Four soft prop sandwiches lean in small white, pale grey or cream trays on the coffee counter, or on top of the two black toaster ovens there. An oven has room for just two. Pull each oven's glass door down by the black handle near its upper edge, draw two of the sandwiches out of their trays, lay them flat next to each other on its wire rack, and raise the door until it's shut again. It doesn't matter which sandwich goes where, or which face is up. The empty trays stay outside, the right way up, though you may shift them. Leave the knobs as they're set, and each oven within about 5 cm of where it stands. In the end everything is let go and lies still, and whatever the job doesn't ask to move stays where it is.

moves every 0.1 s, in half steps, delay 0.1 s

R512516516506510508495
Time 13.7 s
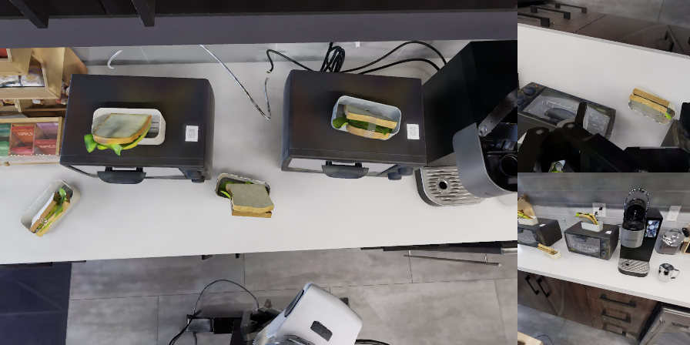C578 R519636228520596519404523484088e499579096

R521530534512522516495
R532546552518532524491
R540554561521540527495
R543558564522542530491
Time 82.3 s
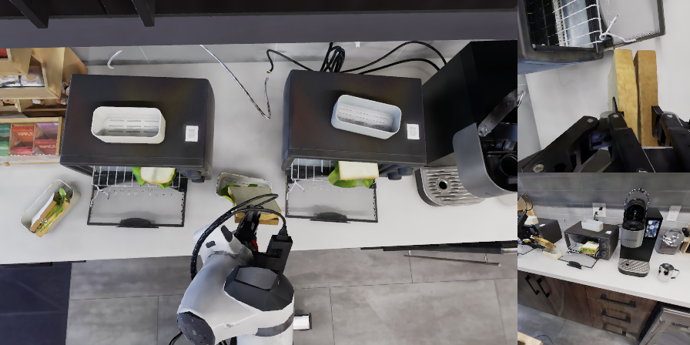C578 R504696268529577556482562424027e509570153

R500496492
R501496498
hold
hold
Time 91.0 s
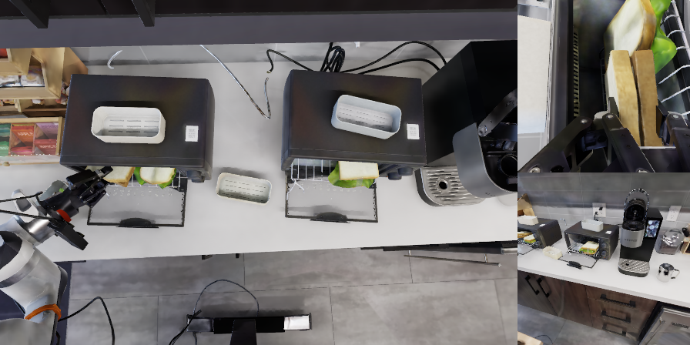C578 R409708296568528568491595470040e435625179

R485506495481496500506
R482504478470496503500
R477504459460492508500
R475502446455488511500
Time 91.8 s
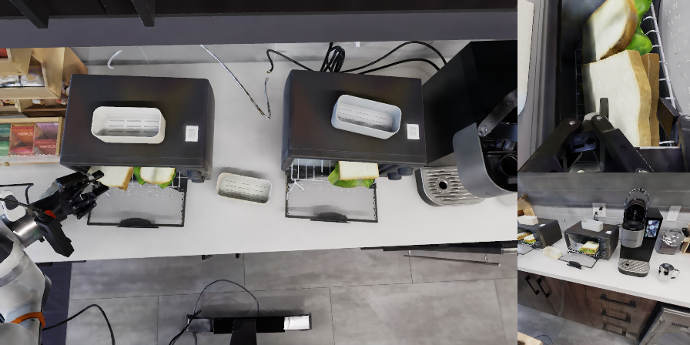C578 R404710291565544562491586449051e437620179

R506502447484482503500
R506498454489484503500
R505494458491484501500
R504492461493484502500
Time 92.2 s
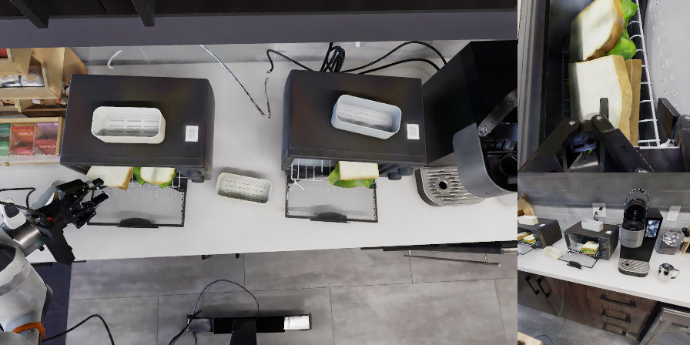C578 R403711286561550562492581442051e439614177

R501492463494484500500
R503490463494484500500
R504490468496486501500
R504490474496488501500
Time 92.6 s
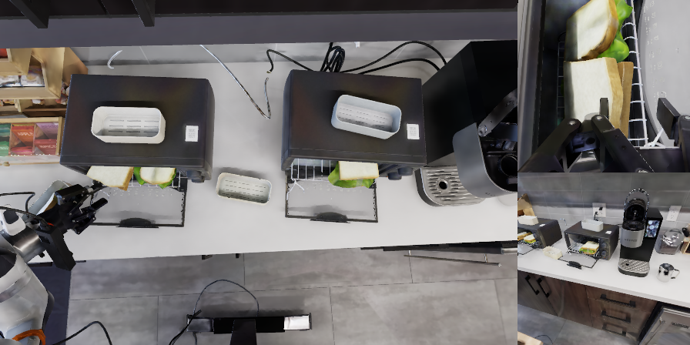C578 R403711282558552563494580440051e440611176

R504490480497490501500
R505492485497490501500
R505492485498490499500
R504494487498492499500
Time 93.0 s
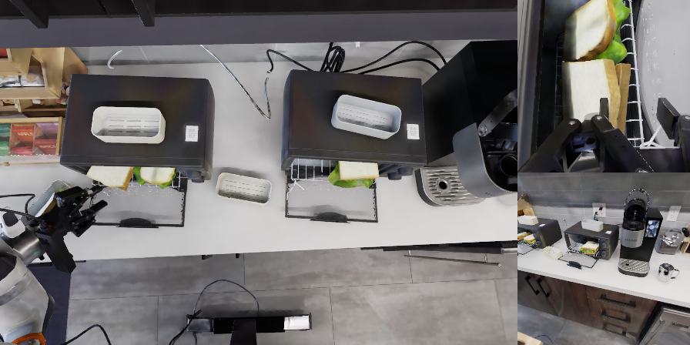C578 R403711281557552563495579439051e441609175

R507494485498494499500
R509500486
R509504490
R508506494
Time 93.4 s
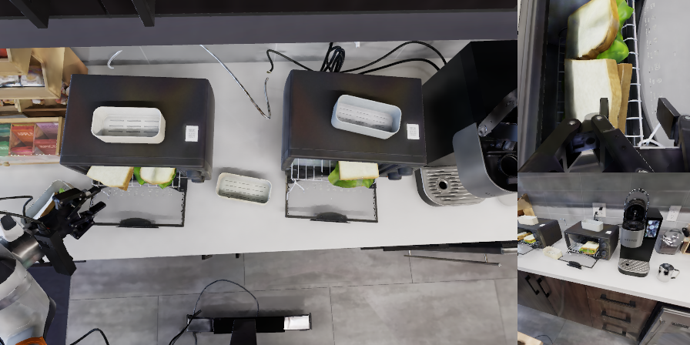C578 R403709280555553565496579438051e442606174

R504504499
hold
R497500503
R496500505
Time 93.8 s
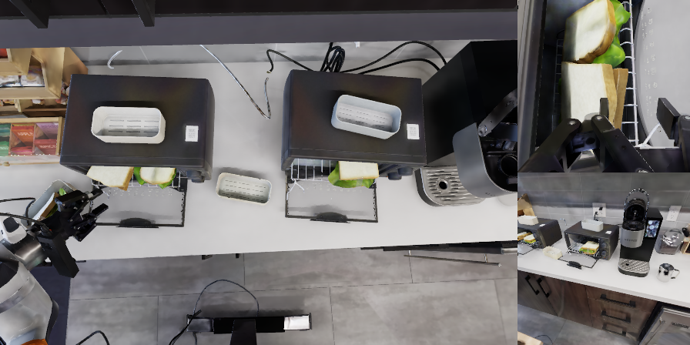C578 R404710279555553564497578438051e443605174

R496500505
R496500505
R496500505
R496500505
R496500505
R497500503
hold
R499504502
R501504503
